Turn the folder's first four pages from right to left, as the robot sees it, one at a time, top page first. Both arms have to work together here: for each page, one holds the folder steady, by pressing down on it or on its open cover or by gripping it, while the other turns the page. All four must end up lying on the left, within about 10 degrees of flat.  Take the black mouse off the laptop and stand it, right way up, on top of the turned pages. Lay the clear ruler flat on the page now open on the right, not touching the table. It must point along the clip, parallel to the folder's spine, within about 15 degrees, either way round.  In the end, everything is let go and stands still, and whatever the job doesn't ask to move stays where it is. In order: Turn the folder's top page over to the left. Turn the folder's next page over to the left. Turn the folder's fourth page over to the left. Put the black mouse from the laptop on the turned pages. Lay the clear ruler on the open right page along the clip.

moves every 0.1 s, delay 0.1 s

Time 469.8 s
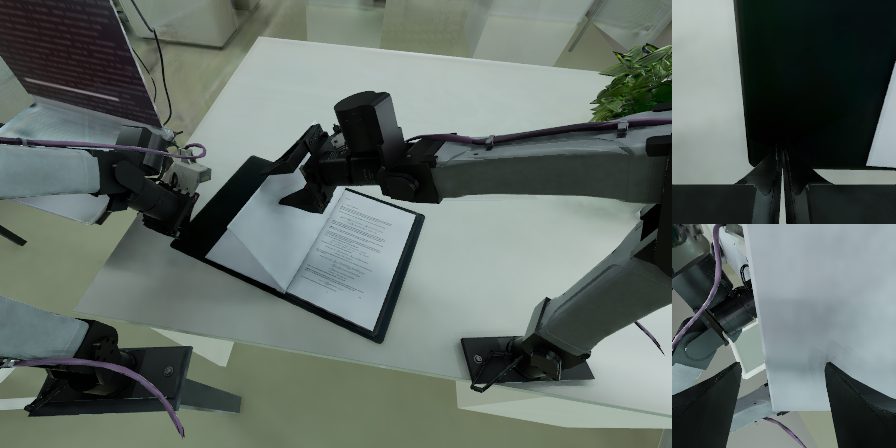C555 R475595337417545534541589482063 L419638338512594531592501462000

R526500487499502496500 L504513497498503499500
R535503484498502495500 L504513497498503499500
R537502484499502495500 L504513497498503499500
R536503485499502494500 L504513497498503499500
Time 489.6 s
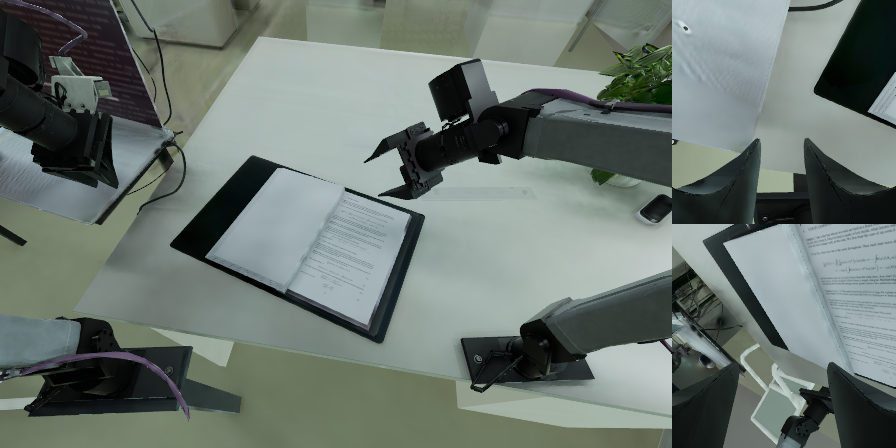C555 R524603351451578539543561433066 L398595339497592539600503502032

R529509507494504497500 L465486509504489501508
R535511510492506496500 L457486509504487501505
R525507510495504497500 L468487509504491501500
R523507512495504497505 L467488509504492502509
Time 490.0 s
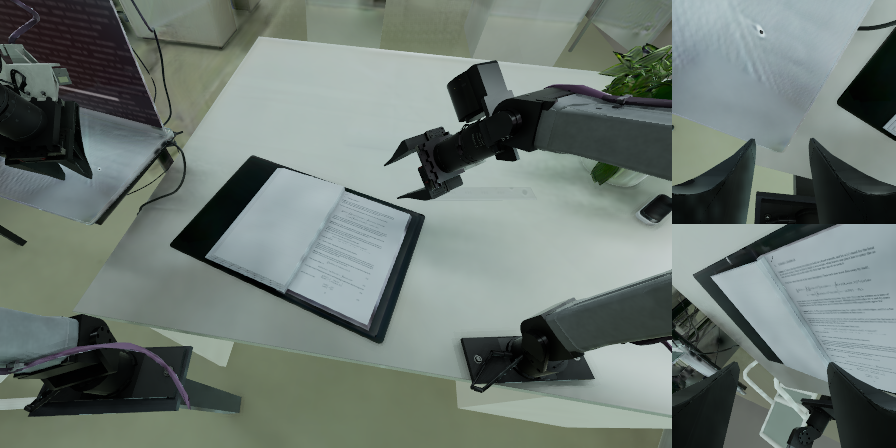C555 R534606352458583536540553425066 L387592340490591540599503517039

R527508513494505497505 L464489510504491502508
R534511515492507496500 L456488511505489502505
R525509512495504497500 L466489510505493502500
R525509512495504497500 L466489510505493502508
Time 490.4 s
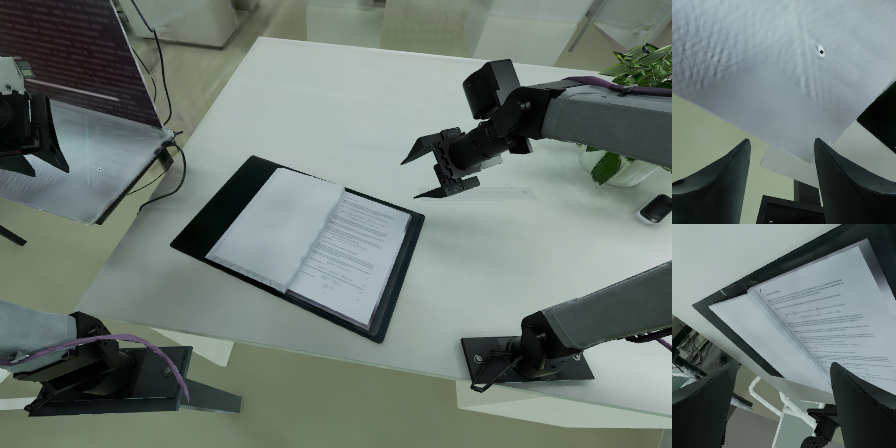C555 R544609355464588532536545418071 L375591342485591539596503529047

R529510512494505496500 L463488511505492502508
R535512515492507495500 L455488513506490502505
R526510513494505496500 L466490511505493502500
R527511513495505495500 L467490510505493501508
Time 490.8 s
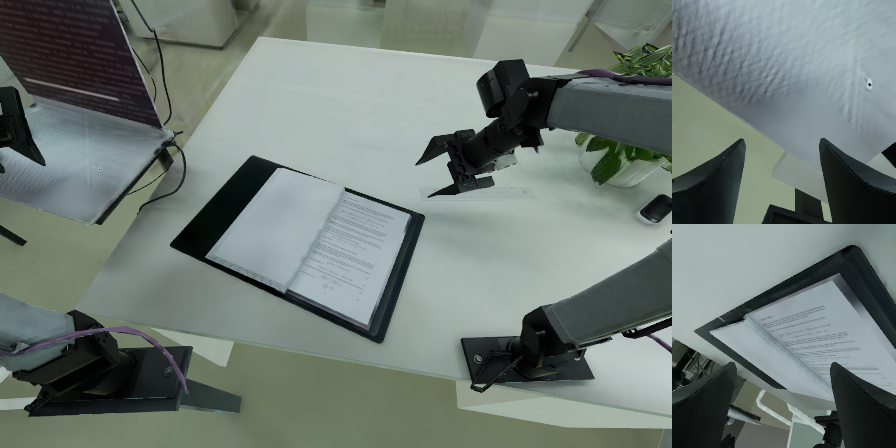C555 R552611357470591527532537413071 L363590343479590539592504540055

R532512513494505495500 L464488511505492501508
R539514515492507494500 L455488511506489502505
R531512512494505495500 L467490509505492501500
R530512512494505494506 L467490509505491501508
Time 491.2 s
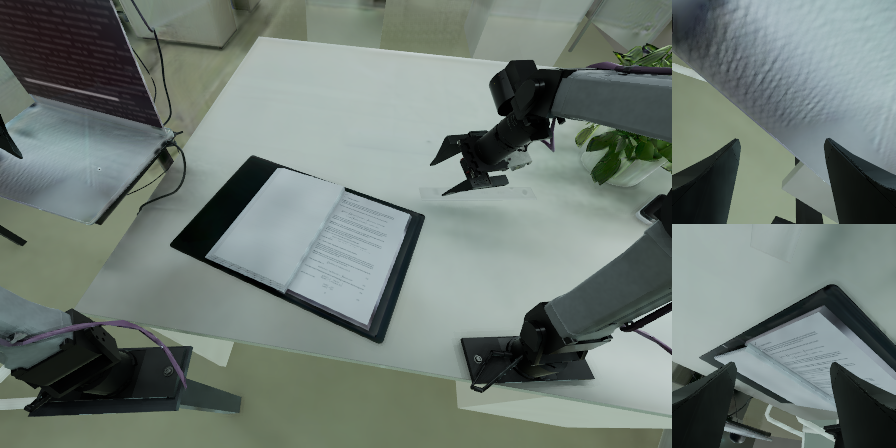C555 R562614361476594522526528408071 L352589345474588539587504549063

R534513513493506494506 L462488510505490501508
R541515515492508493500 L456489510505488501500
R545518515491509492500 L455492508504487501507
R545518514490509492500 L457493507504487501506
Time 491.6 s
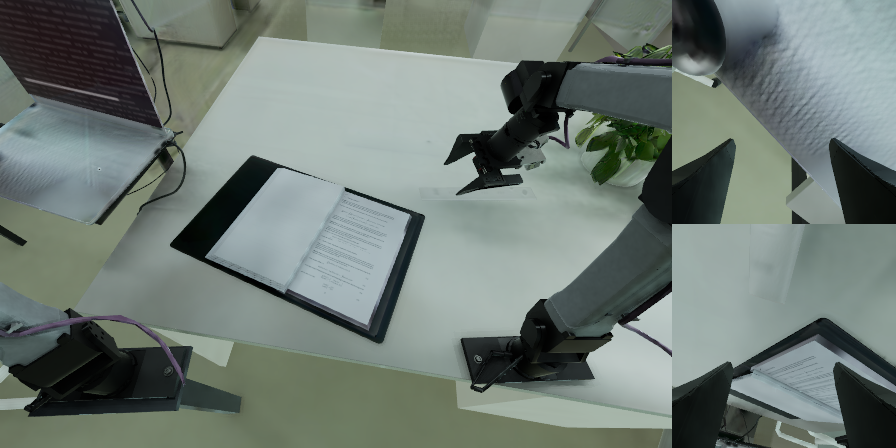C555 R572617364482597516520519404076 L339588348469587540582503558071

R541516514491508493500 L461492506504488501500
R541518513491508493500 L461492505504488501506
R539519512492507493500 L463493505503489501506
R537519510492507494500 L465494504503490502500
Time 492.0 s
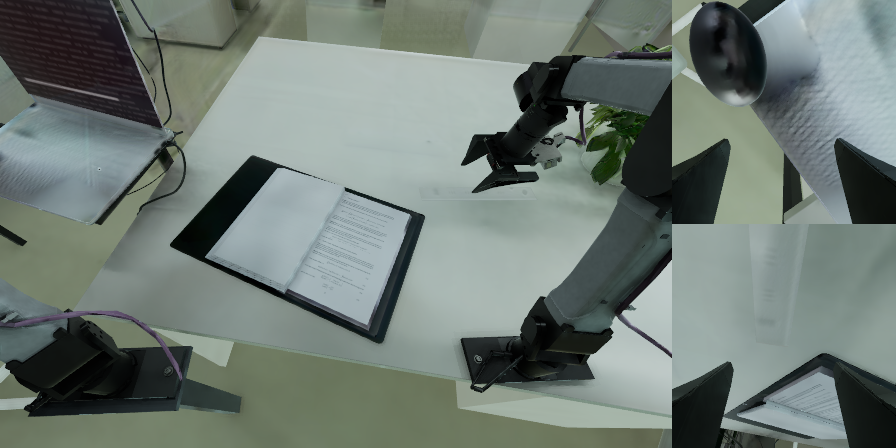C555 R584621369490599508511510401076 L328587350465585538574500567080

R526515506494504495500 L477496502502493502500
R520516504496503496500 L482498501502494501505
R517516504496503497500 L483498501502494501505
R516518503496503498500 L482500501502494501500
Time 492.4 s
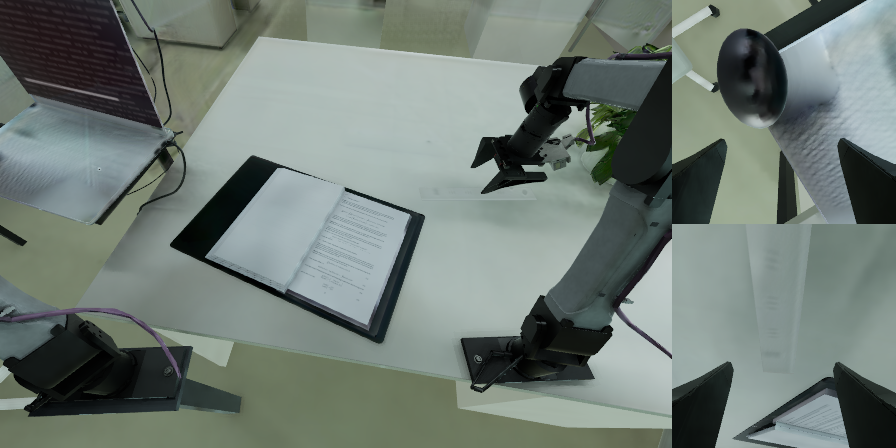C555 R591625371495600504507504400076 L321587351462585538570499572084

R516518503496503498500 L483502500501495501500
R514516502496503498500 L485501500501495501500
R513514503497502498500 L487499501501496502500
R513514503497502498500 L487498500501496502500
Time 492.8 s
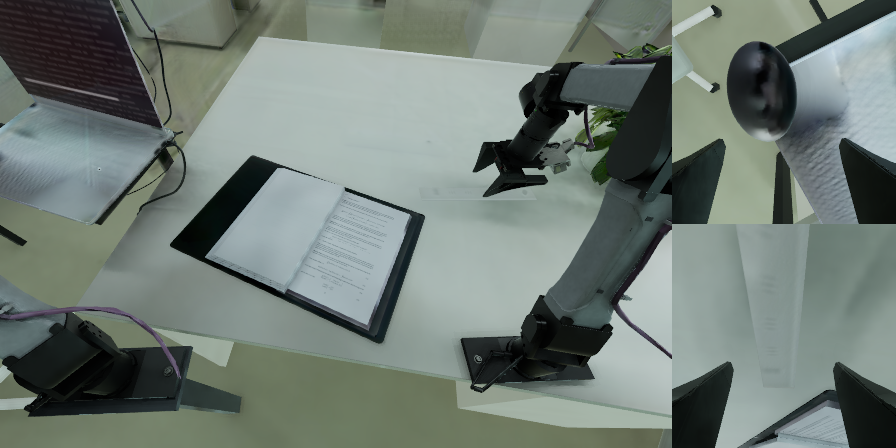C555 R594628371496600501505501400076 L317589351461585536567499574086

R513514503497502498500 L487498500501496502500
R513514503497502498500 L486498500501496502500
R511512503498502499500 L488498500501497501500
R510509502 L491498500
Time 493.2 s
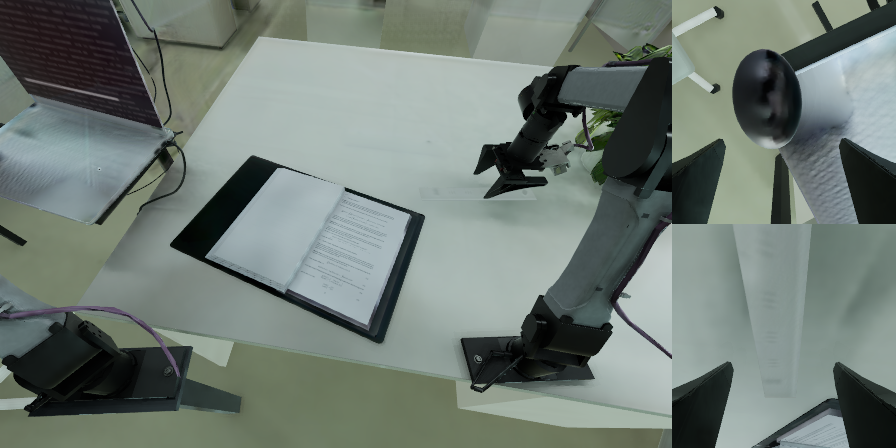C555 R595630371497600499504499400076 L315589352460584536565499576086

R508508502 L493497499
R507507502 L494497499
R507507502 L494497499
R507507502 L494497499
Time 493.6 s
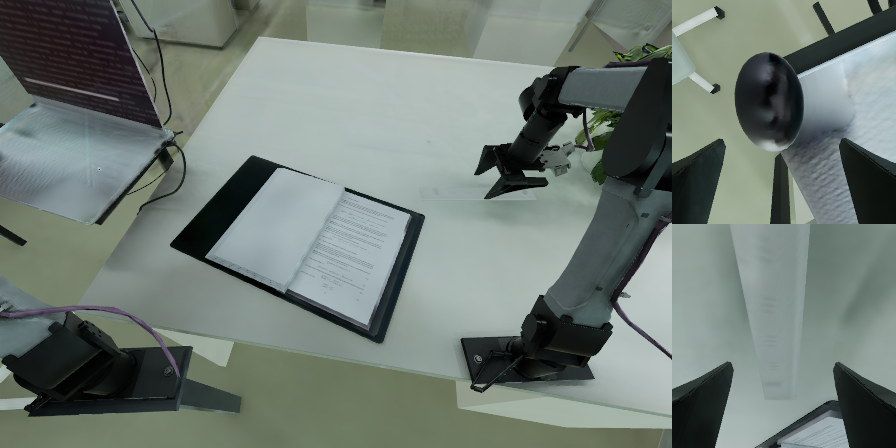C555 R596631371497600498503498400076 L315589352460584536565499576086

R506507502 L496498499
R504504502 L498499500
R501501501
R501500501
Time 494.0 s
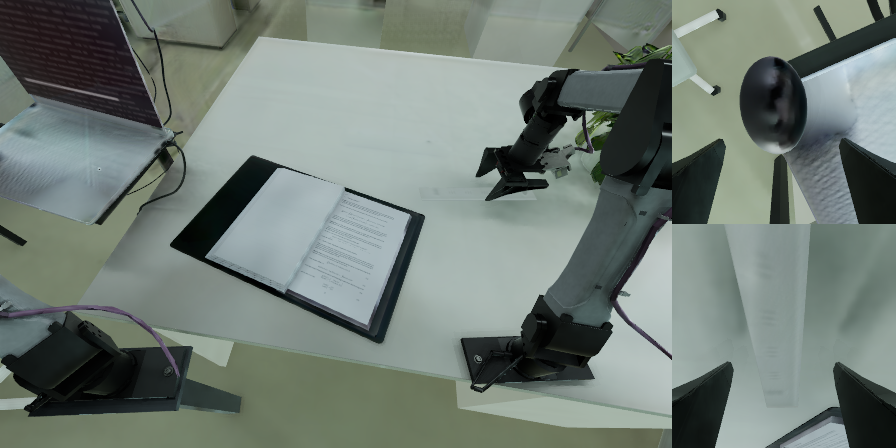C555 R597633372498600497502497400076 L313588352459584536564499577086

hold
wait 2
R500506502 L494514500500496500500
R500512504500499500500 L488528500500492500500
R499514502 L489535497499491499500
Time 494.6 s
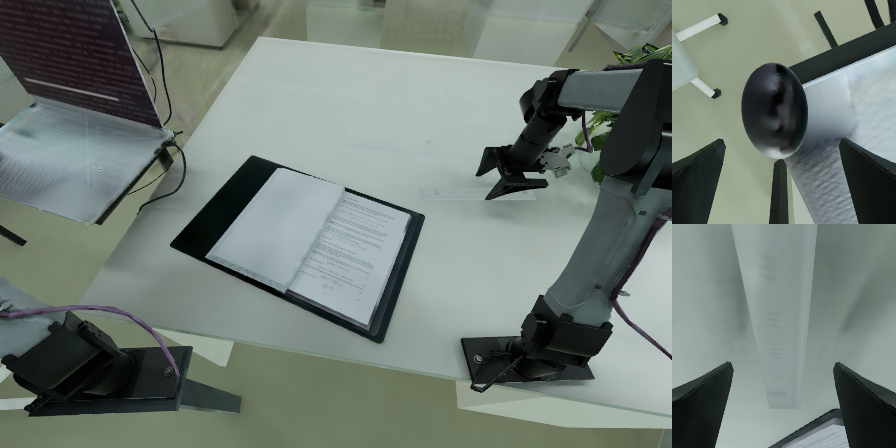C555 R598633373498600499502499400076 L312589353456582536563499578086

R499516499 L497533493498494497500
R498516497 L500526494498496498500
R498517495 L502519495
R497519490496499500500 L503514496
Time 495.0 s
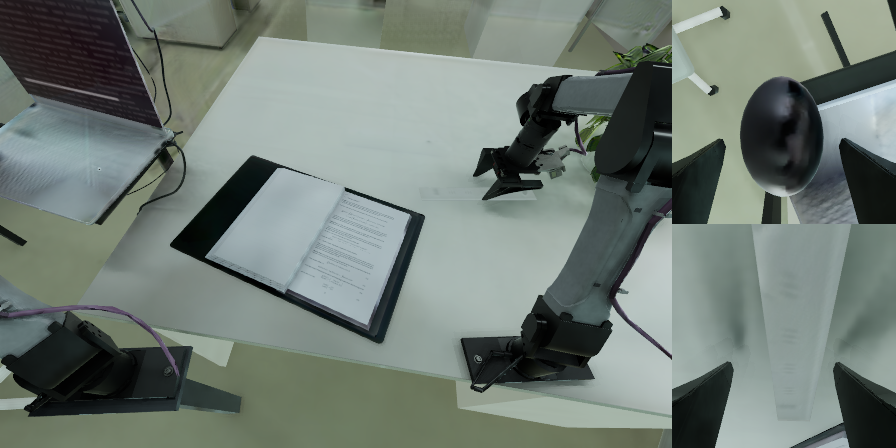C555 R598636376499600501502502400076 L309600352456584532558499582086

R496518487495499501500 L503508496
R496516486495499501500 L504504496
R496512487495499501500 L504498496
R496510487495499501500 L505499495
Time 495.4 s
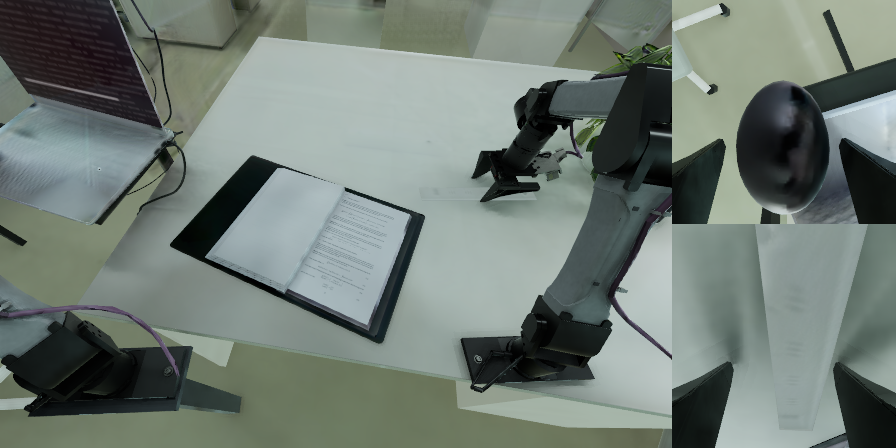C555 R599639376499600502502502400076 L309604353456584532557499582086

R496510487495499501492 L505499495500500500494
R496509487496499501492 L505499495500500500494
R496509487496499501494 L505499495
R496509488496500501500 L504498495
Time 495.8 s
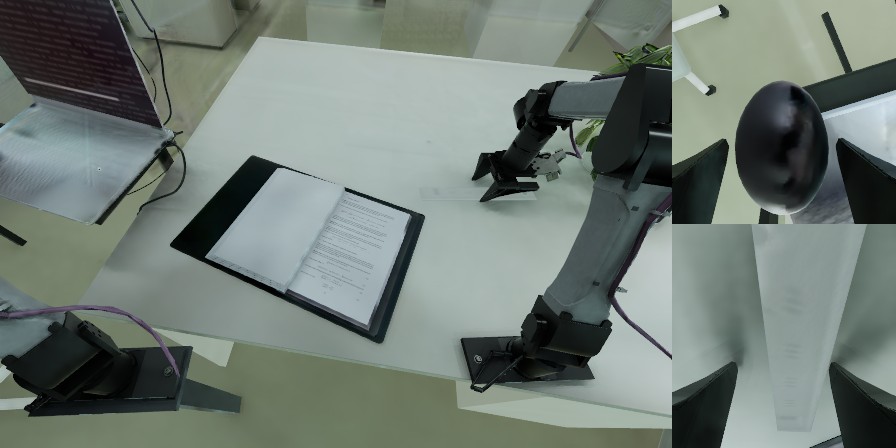C555 R599639376499600501503501400069 L309604353455583532557498582081

R497508489496500501500 L503498496
R497508489496500501500 L502498498
R497508489496500501500 L501498498
R497508489496500501489 L500498499500501501489
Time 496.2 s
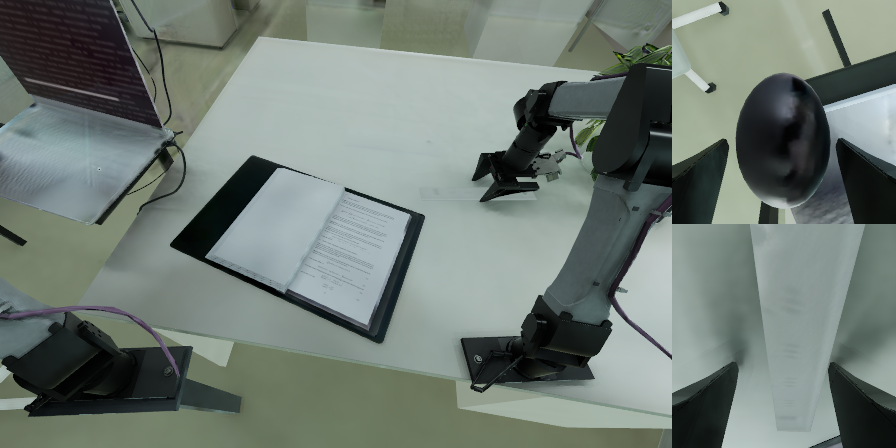C555 R599639376499600501503501400068 L310604352456584532556498583081

R497508489496500501489 L500498499500501501489
R497508491497500501493 L499498500500501501494
R498508493 L499498501
R498508493 L499498501
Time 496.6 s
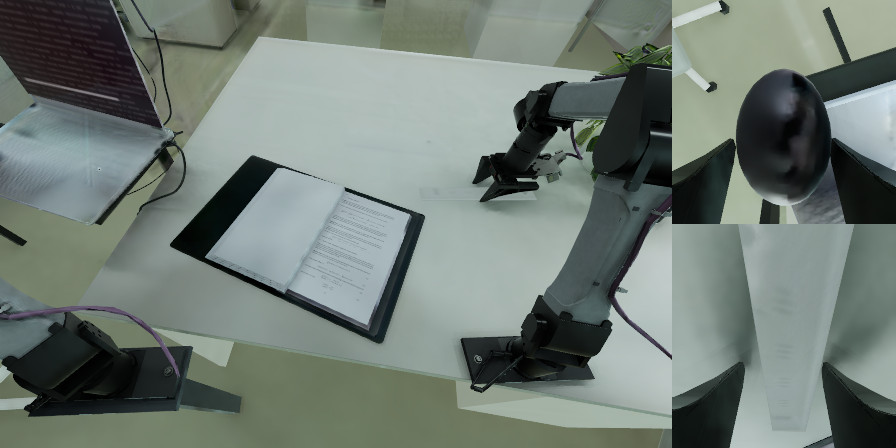C555 R599640374499600500504500400058 L310604351456584532557499582070

R497508493 L499498501
R497508493498501500474 L499498501501500501469
R497508493498501500474 L499498501501500500469
R498508496498501500485 L500498501500500500482
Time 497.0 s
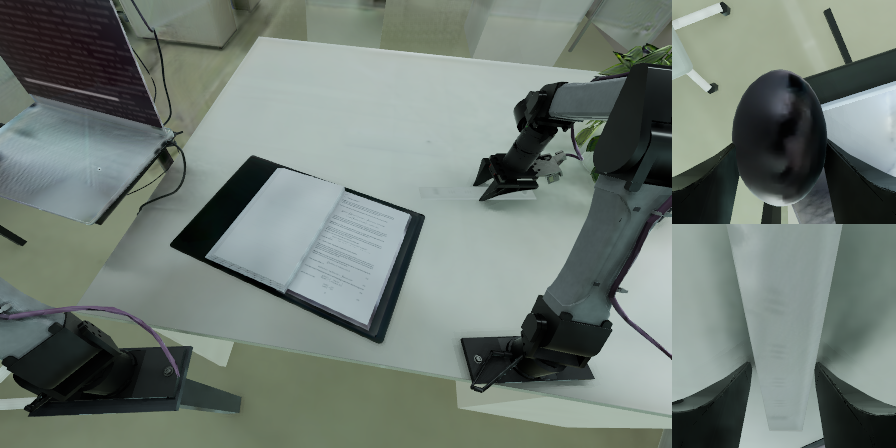C555 R598640374498600499504499400045 L310604351456584532557499582058

R498506496498501500490 L500498501501500500482
R498506496498501500490 L500498501501500500482
R498506496499501500490 L500498501
R498499496 L500491501
R498492496 L500484501
R498476492 L502468499
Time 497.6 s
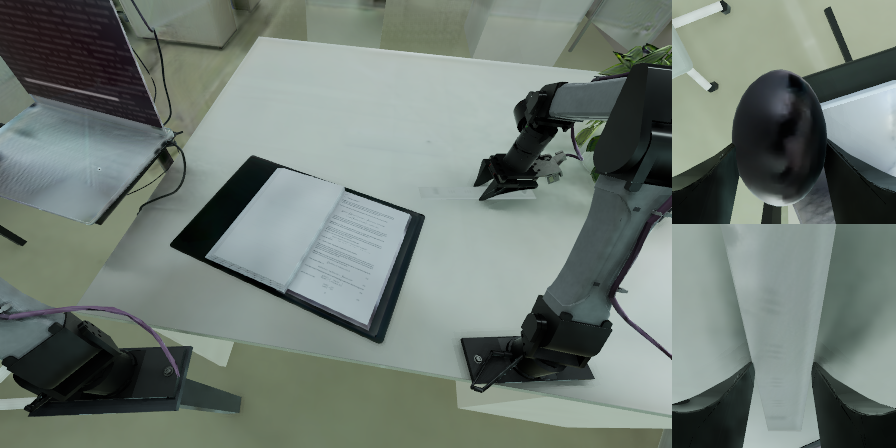C555 R598640374498600499504499400043 L311604351457585531557499582059

R498461490 L501455500503500502490
R499462496 L498466503503500503490
R501466508507501499490 L495482505503500503490
R502472512508501499490 L497498504
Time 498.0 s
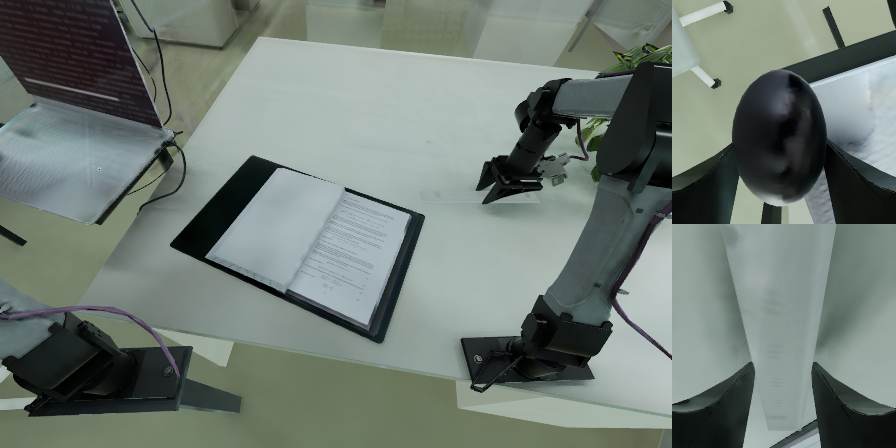C555 R598636369497600492504492400043 L312592349456584532557499582059

R501477508506501499490 L498501504
R500478508506501499490 L498500504
R500478508506501499490 L497500504
R500480508506501499490 L497501504
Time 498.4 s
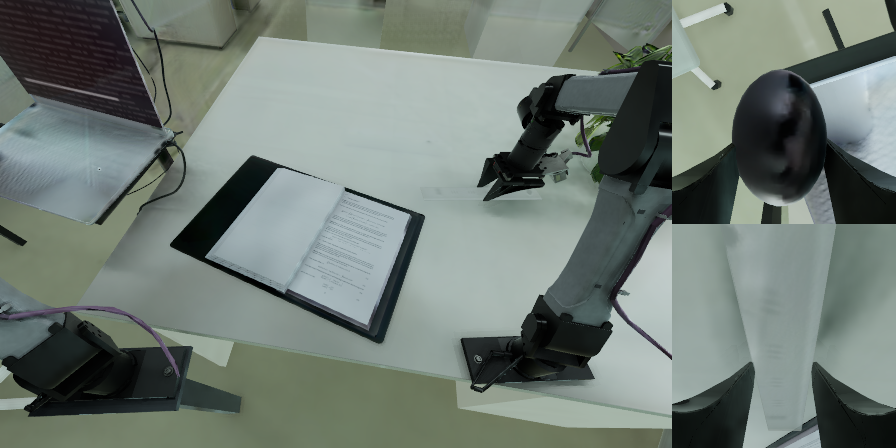C555 R598634369498600494504494400043 L312591349455584532557499582059

R500486506504501499490 L498504503
R500495502 L499507502
L499507502
R499502499 L499506502
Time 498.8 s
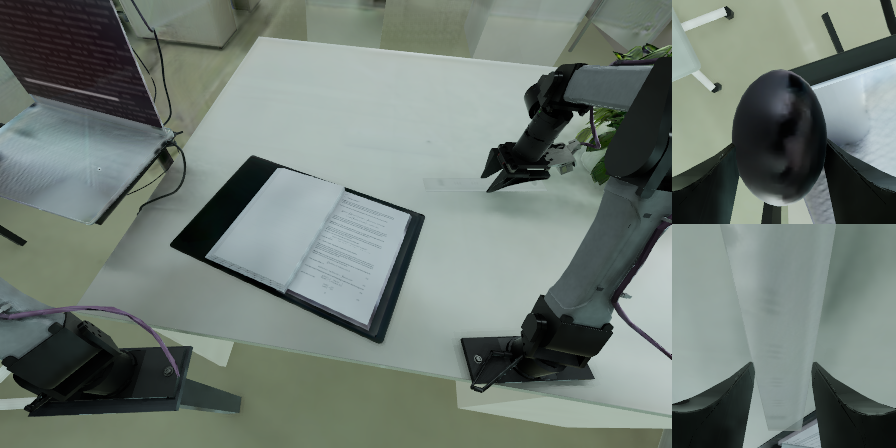C555 R598629372499600499503499400043 L311591350455583532557499582059

R499502499 L500502501
R499502499
R499502499
R499502499
R499502499
R499502499
R499502499
R499502499
R499502499
R499502499
R500502499
R500502499
R500502499
R493491495499495500490 L514499500500502500490
R485480492499491501490 L528499499500504500490
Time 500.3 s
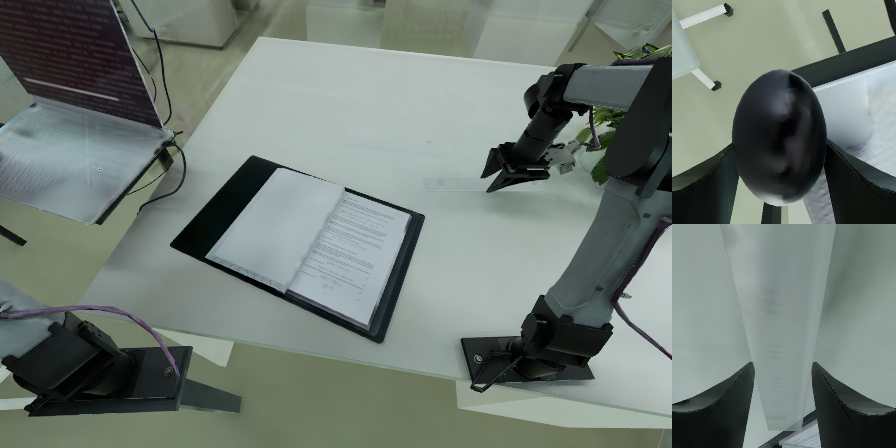C555 R598629371499600498503498400043 L311592350455584532557499582059

R479471491501488500490 L542499496500505499490
R478463497505486500490 L551492498500507500490
R485466501507489500490 L541489500501505501490
R486470501507489500490 L540491498501505501490
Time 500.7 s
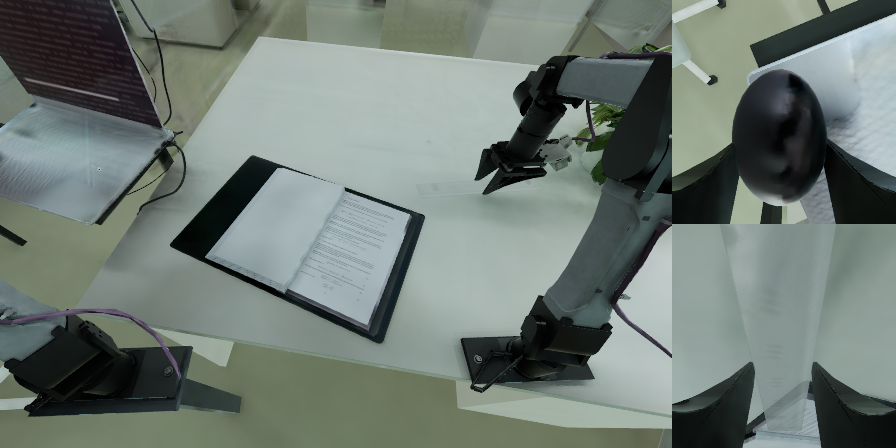C555 R591624366498600493513494401043 L321593350458584533561499579059

R483475496504489500490 L542497496501505500490
R482478495503489500490 L543501495499505500490
R481479497505489500490 L545498497500506500490
R481480496505489501490 L546498496500505501490
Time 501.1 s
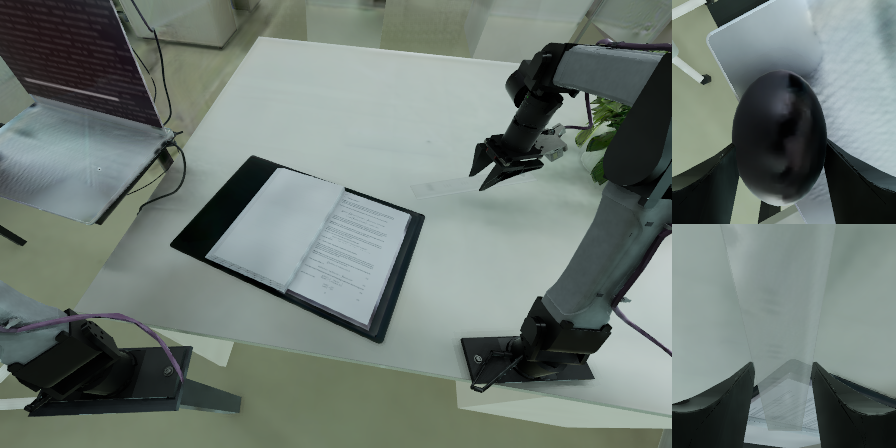C555 R585619364499600494524494403043 L333592350460584537566499575059

R480481494504489501490 L548499494500505501490
R479486491503489501490 L548499494500505501490
R478490490503489501490 L548499493500505500490
R477492488502490501490 L547501493499505500490
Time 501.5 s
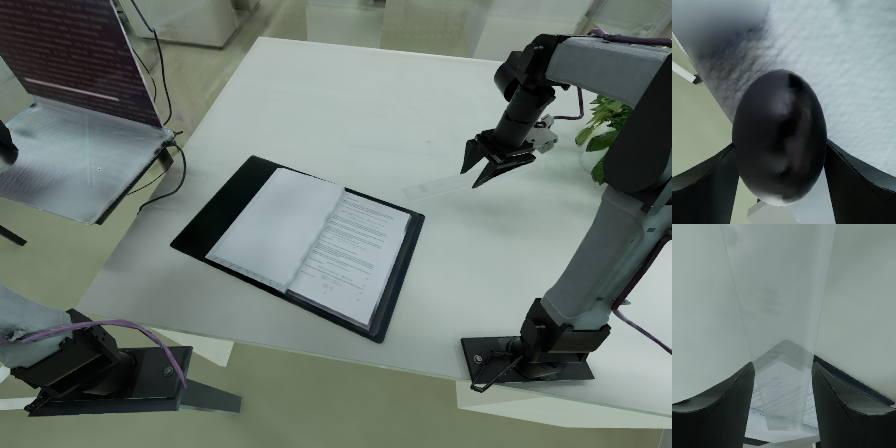C555 R578615362499600496534497406043 L348591350463583541572498570059

R484495488501492501490 L534502493499503501490
R484499488501492501490 L535503493499503501490
R483501487500492501490 L538504492498503500490
R478502486501491501490 L545504492499504500490
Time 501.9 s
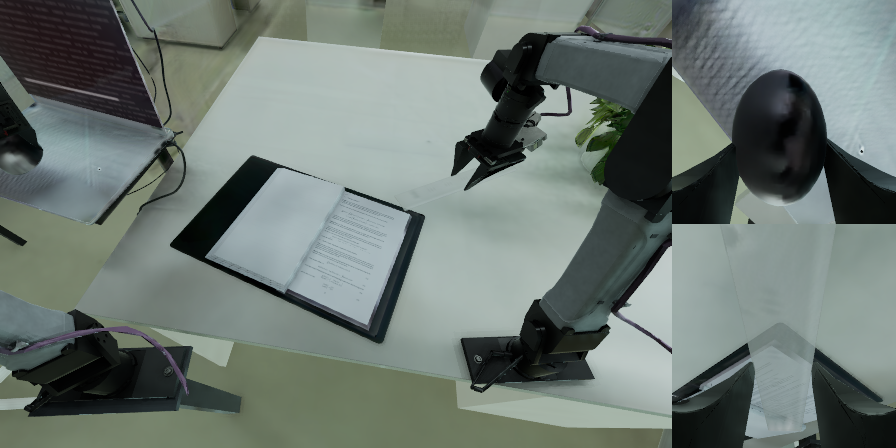C555 R572615359500600496542497409043 L360591350465583543576498565059

R483501490501493501490 L535503492
R484501490502493501490 L534504490498502501490
R483502490502493501490 L537506489498503501490
R479502488501491501490 L545507489497504500490
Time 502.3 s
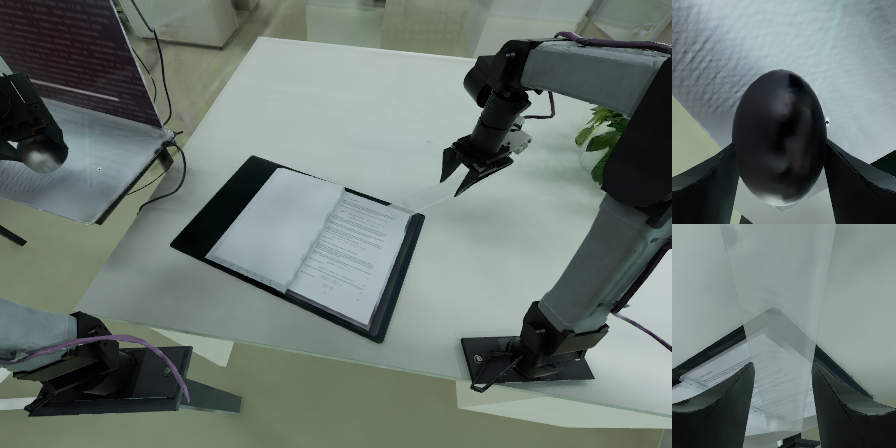C555 R566616356500600496549496413043 L372590350467582546579498561059

R484501490501493501490 L533506489498502500490
R485501491502494501490 L532505490498502501490
R483502490502493501490 L535507489497502501490
R479502488502492501490 L543507489497504501490
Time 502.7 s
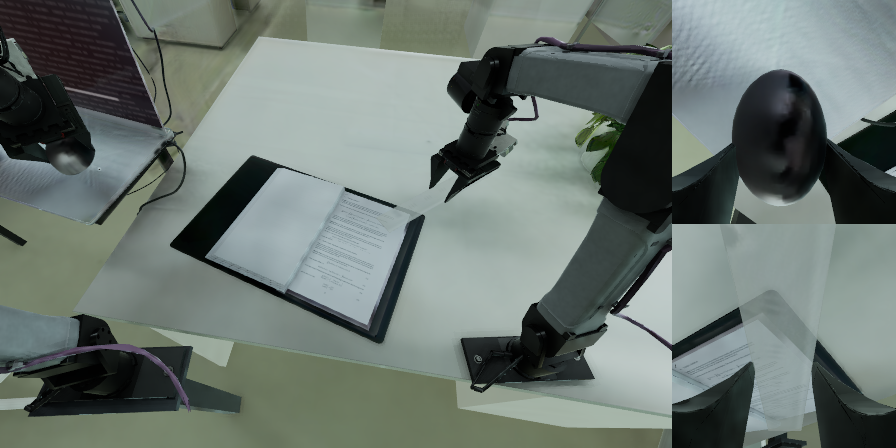C555 R560617353500600496556496417043 L385590350470583548583498556059

R484502490501493501490 L530506489
R485502490501494501490 L529506489499501501490
R483503490501494501490 L532507488498501501490
R479503488501492501490 L541508488498503501490
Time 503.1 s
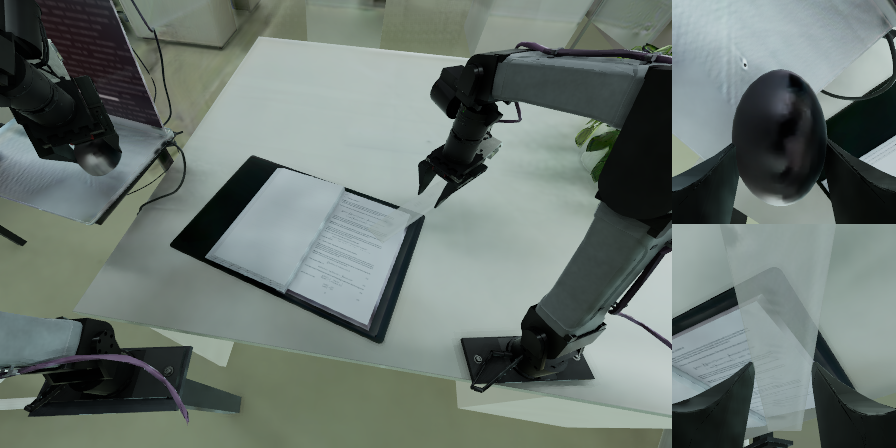C555 R554618350501600496562496422043 L397589349473583549586498550059

R484502491501494501490 L529508489
R485503491501495501490 L527510489498501502490
R484504491501495501490 L529512489498501502490
R479505488501493501490 L538513488498503502490
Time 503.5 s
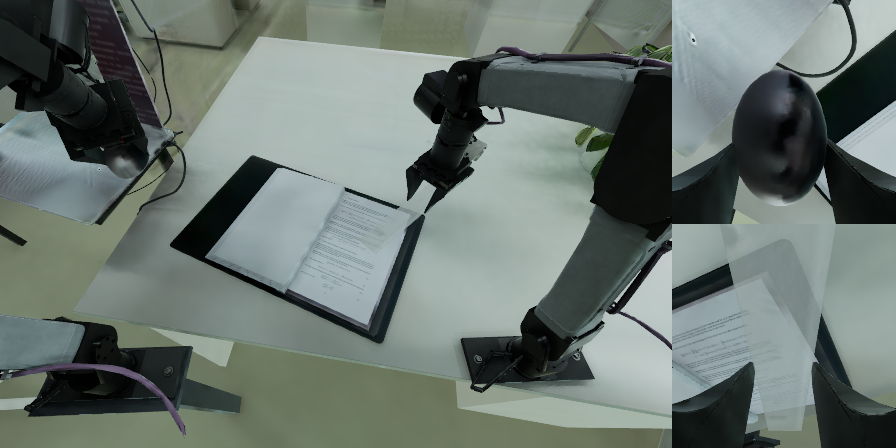C555 R548619347501600496568497427043 L409590349477583551589497545059

R484504491501495501490 L526512489498501502490
R485505490500495501490 L525516490498501502490
R484506490500495501490 L527521490497501503490
R480507488500493501490 L535525490497503503490
